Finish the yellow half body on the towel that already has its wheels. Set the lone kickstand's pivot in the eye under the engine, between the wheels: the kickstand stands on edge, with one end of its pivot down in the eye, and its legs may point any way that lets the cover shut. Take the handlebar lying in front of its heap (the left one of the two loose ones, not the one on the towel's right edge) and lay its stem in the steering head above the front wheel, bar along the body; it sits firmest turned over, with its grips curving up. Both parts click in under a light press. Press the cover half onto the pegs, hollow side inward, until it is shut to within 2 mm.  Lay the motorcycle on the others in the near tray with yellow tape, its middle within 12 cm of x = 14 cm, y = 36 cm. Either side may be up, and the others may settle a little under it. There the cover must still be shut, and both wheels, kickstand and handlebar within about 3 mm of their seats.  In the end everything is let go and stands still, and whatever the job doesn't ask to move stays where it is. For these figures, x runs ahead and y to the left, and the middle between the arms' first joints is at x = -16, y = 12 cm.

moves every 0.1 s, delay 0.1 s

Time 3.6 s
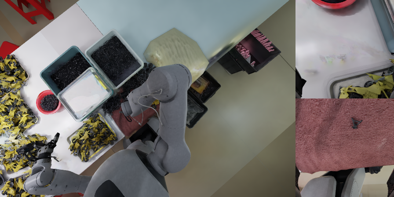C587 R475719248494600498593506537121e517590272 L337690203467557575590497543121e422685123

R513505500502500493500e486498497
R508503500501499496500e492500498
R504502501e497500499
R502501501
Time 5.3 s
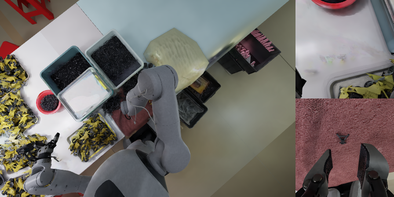C587 R476729251501600501598499522032e509597273 L337690203467557575590497543121e422685123

R497505501500503500500
R497505501500503500500
R498503500
hold
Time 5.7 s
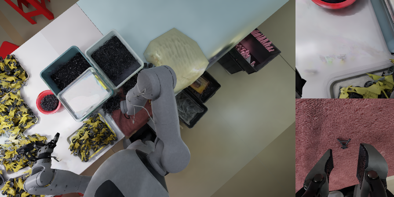C587 R476731252501600501598499519032e509599274 L337690203467557575590497543121e422685123

hold
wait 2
R498505499
R498509499
R499509499500501500500
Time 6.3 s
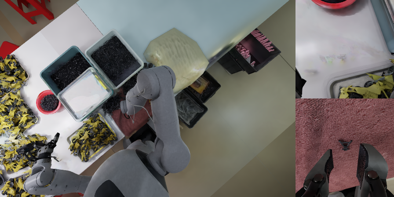C587 R475732252501600500598499518032e508600274 L337690203467557575590497543121e422685123

R500505499
R500504500
R499505500
R499505500
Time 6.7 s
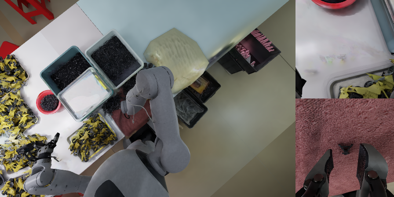C587 R475735251501600500598499517032e507603274 L337690203467557575590497543121e422685123

R499504500
R500503501
R500503501
R500504501
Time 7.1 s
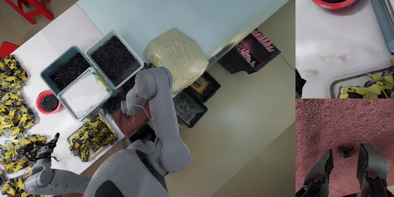C587 R475736251501600500598499517032e506604274 L337690203467557575590497543121e422685123

R500503501
hold
hold
hold
R500501501500500501468 L514501505496504500494
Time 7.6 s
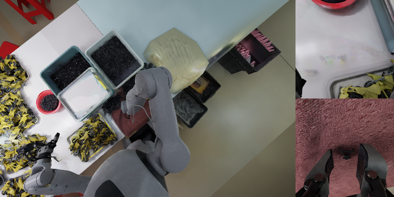C587 R475737251501600500598499517031e506604275 L337690203467557575590497543121e422685123

R500501501500500501468 L529502510492508501494
R502498501500500500482 L534501514492510501500
R502498500500500499484 L533502513492510501493e490497484
R501499500500500500484 L534502513492510501494e485495480
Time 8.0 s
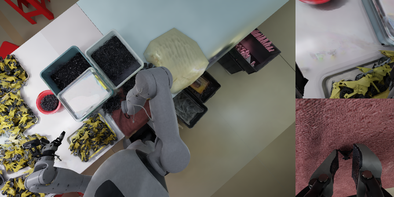C587 R475736251500600500598500517017e507604275 L349691208475565572595501532113e421685122

R501499500500500500484 L534504511490510501500
L535503512491510501493
L534501514492510502494e479494491
L533501513492510501500e473491489
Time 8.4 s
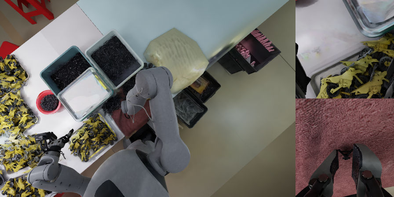C587 R475736251500600500598500517017e507604275 L362693212483573567598505520106e417684118

R501494500 L534502512491511502493
R501487500 L534501513491510502493
R499484501 L534501514492510501500e459483497
R499483505500497500490 L533501513491511501493e447474496
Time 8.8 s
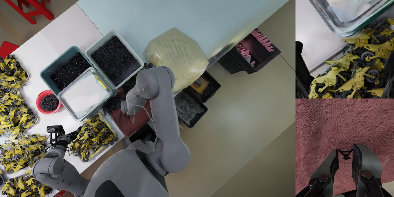C587 R475732251500600500598500517017e508600274 L378694218492581558600507504098e404679117

R500482508500495500490 L532503511490511502494
R500482511501495501490 L531503511491510503500
R501481516500492501490 L531503511491510502493
R501479521500489500490 L532502512491511502494e458465526
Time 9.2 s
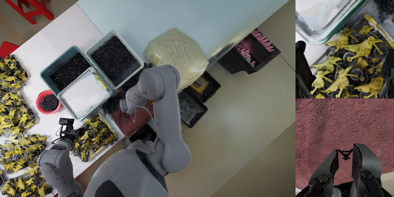C587 R475726254500600500597500525017e511594273 L390695222498587549599507491092e387670120

R501479525501489500490 L530501512491511503500e464465532
R500479526501488500490 L529502512491510503493
R500479526501488500490 L530502512491510502493
R499479525502489501490 L532501513492510502500
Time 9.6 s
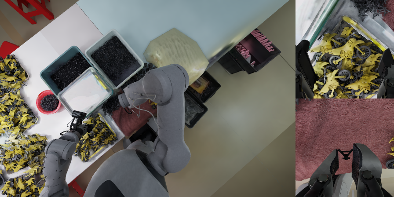C587 R476717264501600499590500544017e515585269 L405696227504594535596506474082e374656135

R500479525502489501490 L531501513492510502493
R501478525501488500490 L532502512492510502494
R501479525501488500490 L531502512492510502500e500472544
R500479525501488501490 L532503512492510501494e506475544
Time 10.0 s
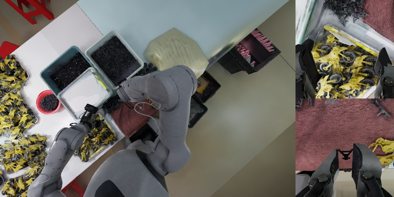C587 R477710271500600499582500558017e517579266 L417697231507597524592503461076e372648150

R501478525501488500490 L532503512492509502494
R501479526501489500490 L533504511493509501500
R500479525501489500490 L534505511499508499500
R501479524501489500490 L533506510503506497500e508492517
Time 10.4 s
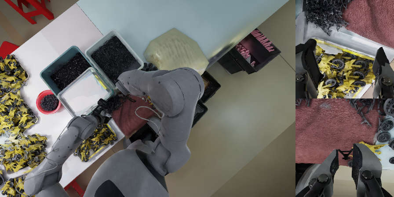C587 R477700281500600499569501573017e519574262 L432698237509599515586500449070e376641166

R501479524501489501490 L535507509505506496500e506491514
R501487516501493500490 L519504506503503498500
R501487516501493500490 L521505504503503498494
R501483519501490500490 L529507507504504497494e507496511
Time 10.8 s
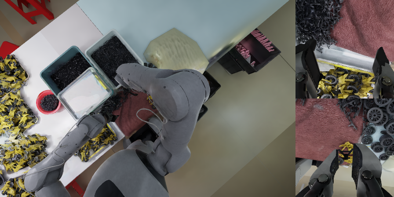C587 R477694288500600499558501582017e521571260 L442700240514597520583499444068e379639171

R501479525502489500490 L537509506505506495500e510496514
R501487516501493500490 L519506504503504498500
R500495507501483500490 L520506504502503498500
R500499501500469500490 L529507507504504497500
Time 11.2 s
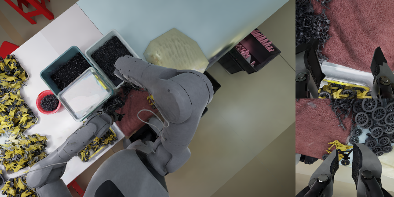C587 R478689294500600500541500591017e522570259 L453703243520595524579498439065e382640175

R500500501500466500490 L537509506505506496500
R500500501500480500490 L522507503503504497500
R500500500500480500490 L522507503503503497495
R500500501500469500490 L529508507505504496495
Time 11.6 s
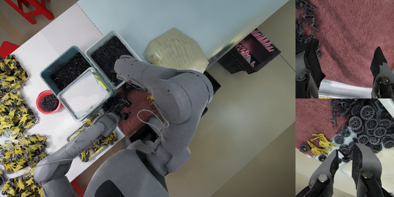C587 R478689294500600500507500600017e522570259 L463705245526592528576499435064e387642177

R499500500500466500490 L537509506505506496500
R498500499500480501490 L522506503502503498500
R498500498499480501490 L522506503502503497500
R500500499500469500490 L529508507504504496500
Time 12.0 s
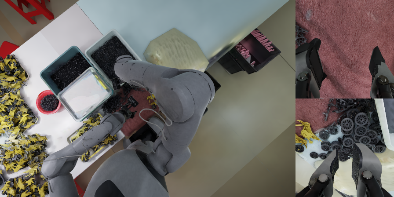C587 R478689294500600500462500593017e524571260 L475708248533589533572499430061e393646180

R498500499500465500490 L537510506505506496500
R498500498499480501490 L523507503503504498500
R498500498499480501490 L522507502503503497494
R499500499499469500490 L529507506505504496494
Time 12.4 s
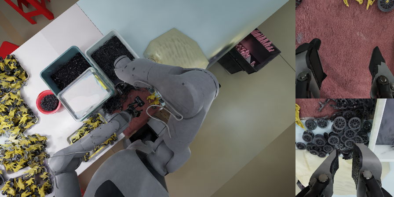C587 R478689295500600501432499574017e528573262 L485711250538585535568500427060e398649182

R497501497499466501490e513510506 L536509505505506496500
R498501498499481501490e500500500 L523506503503504498500
R501500498499480500490 L522507503502503498500e516511500
R501499501500469500490 L530508507504504496500e522514500
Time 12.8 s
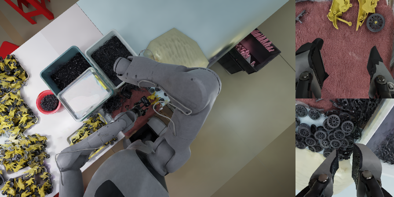C587 R478689294500600501407500536017e532576264 L497714253544581538563503422055e405652184

R498500498499469501490e495496497 L535507506504505495500
R498501498499480500490e481485492 L522506503503503497500
R504499502501483498490 L517506503502502498495
R502499502501482499490 L518505503502503498495
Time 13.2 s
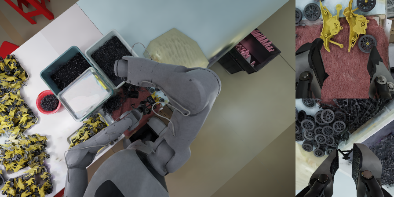C587 R477689293499600499400499504017e531575263 L507716255550577540559503420055e412655184

R501499501501484499490e488491494 L518504502503503498500
R500500500501487500490e488491494 L514504502502502499500
R502500501501489499490 L511504501501502499500
R502500500500492499490 L510502501e509508497
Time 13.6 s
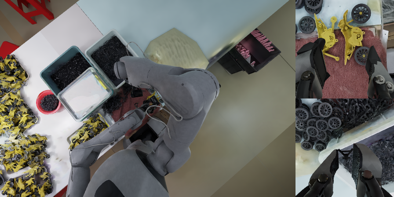C587 R477689293499600500402499482017e527573261 L513717257553574541557504418051e416656185

R501499501500493499490 L507502501501501499500e508508496
R500499501500494500490 L508501501
R500499501500495500490 L507501501501501499500
R500500501500495500490 L507500501
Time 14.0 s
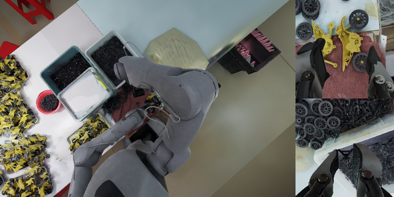C587 R478689293500600499404500472017e526572261 L516718257555573541556505417051e419658184

R500500502501494500490 L506501500501501499500
R501500501501496500490 L505501500
R501499500 L502502499
hold
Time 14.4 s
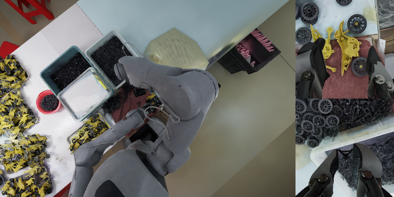C587 R478689294499600500406499466017e526572261 L517718258556572541555505417051e420658184

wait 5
L501513498497500500500
L501523497495500499500
L500522497495500499500
L500518499496499500500
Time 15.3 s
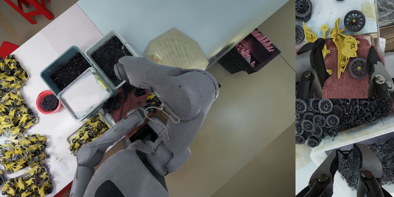C587 R478689294500600500406500466017e526572261 L517725257557573537555500416051e423660184

L501515499497499500500
L501514498497500499500e509508494
L500511498e508508494
L500505500
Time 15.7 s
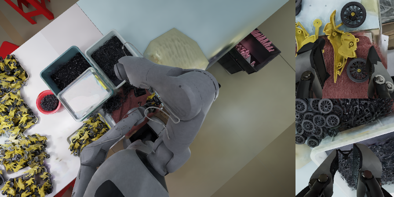C587 R478689294500600500406500466017e526572261 L518731256557575535555497416051e426662183

L501503501
L500504501
L500506500
L500506500
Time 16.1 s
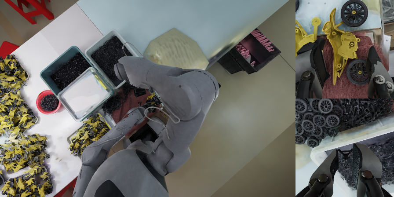C587 R478689294500600500406500466017e526572261 L518732256557574535555497417051e427662182

L500506500
L500506500
L500504500
L499503499
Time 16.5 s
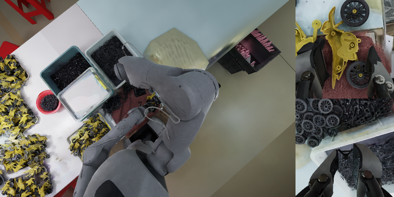C587 R478689294500600500406500466017e526572261 L518734257558574535555497417051e428663182

L498502499
L498502499
L498502499
L498502500
L498502500
L498502500
L498502500
L498502500
L498502500
L498502500
L498501500
L498501500
L498501500e502503497
L498501500e502503497
hold
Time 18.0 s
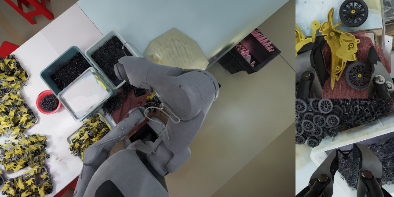C587 R478689294500600500406500466017e526572261 L519734256558574535555497417051e428663181

L499501500
L499501500
L498502500499500500500
L497503500499500499500
L496503501499500498500
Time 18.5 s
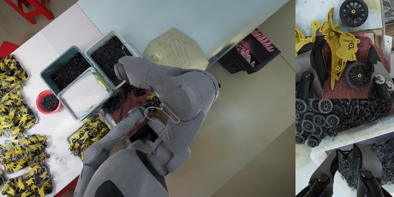C587 R478689294500600500406500466017e526572261 L519734256558574535555496416051e428664181

L495504501499500498500
L495504501499499499460
L495504501499499500460
L497502499499500501462
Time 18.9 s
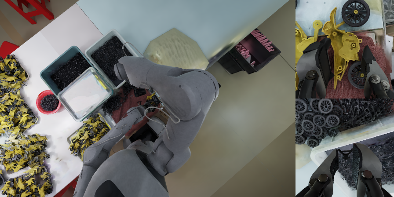C587 R478689294500600500406500466017e526572261 L518734257560572534555494417036e428664181

L498501499500500500468
L498500500500500500468
L499500500500500500468
hold
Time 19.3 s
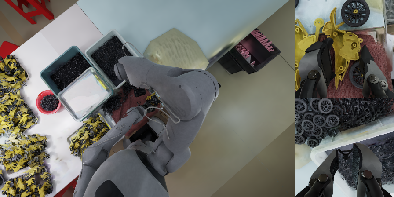C587 R478689294500600500406500466017e526572261 L517734257560572534555494417033e426664181

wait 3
L498493498
L497485497
L498479498
L499475500
L491472498502499493490
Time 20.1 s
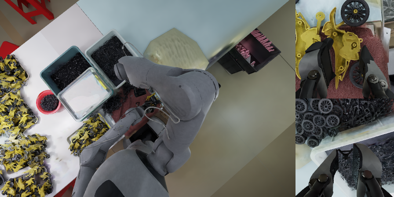C587 R478689294500600500406500466017e526572261 L515730255559574533556494417033e422664179

L482471497503498488490
L474474496504496485490
L474474495504496483490e467514469
L483482496502498488490e480511476
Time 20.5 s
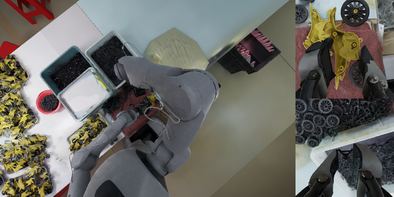C587 R478689294500600500406500466017e526572261 L506721253568562538557487419033e410667173

L482481497502497488490
L479474495504497485490
L480483497503497489490
L481482497503497489490
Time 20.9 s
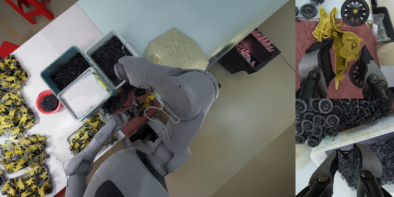C587 R478689294500600500406500466017e526572261 L495716250576548544558479422033e399670161

L478475495504497485490
L479482497502497489490
R497495486498500501490 L483484498502497490490
R493490472496500502490 L484478497504498487490
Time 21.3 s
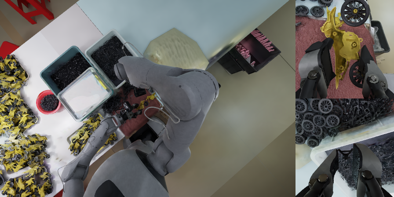C587 R478689293499600500406499466017e527571260 L488710248581535547557472423033e394671153

R491488467495500503490 L478481497503497488490
R491487467496501503490 L478481497503496488490e496504478
R492487466496501503490 L479479496503497487490e497505479
R491487467496500503490 L478481497503497488490
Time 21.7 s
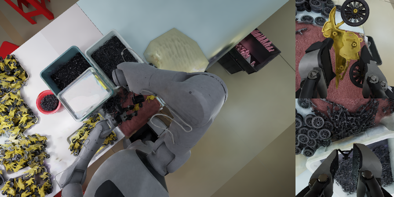C587 R475684280496600493406494467017e530568257 L479704246583519552555465424033e391671145

R492487468496500503490e504489488 L477480498503496488490
R491486467496500503490e504489487 L477481497503496488490
R493487469496500503490 L478481496503497488490
R492487468496500503490 L478481497503497488490
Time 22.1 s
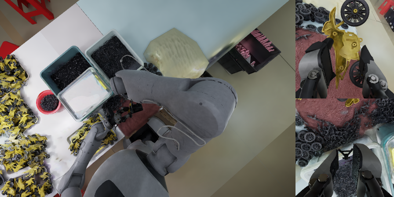C587 R472679266492599487406488469017e533564253 L470698244583504556552458426033e389671138

R492487467496500503490 L477481497503497488490
R491487468496499503490 L477482497503497488490
R492487468496500503490 L477482497503496488490
R492487467496500503490e504492488 L477481496503496487490
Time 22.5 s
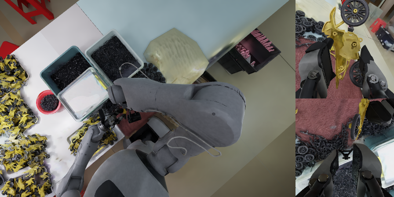C587 R468673251488597480406482470017e536562249 L459691241579486560547452426033e388671133

R492487467497500503490e503492487 L477481496503497488490
R491488469497500503490 L476482497502497488490
R490488468496500503490 L475481497503496487490
R489489470496500502490 L477482496503496488490
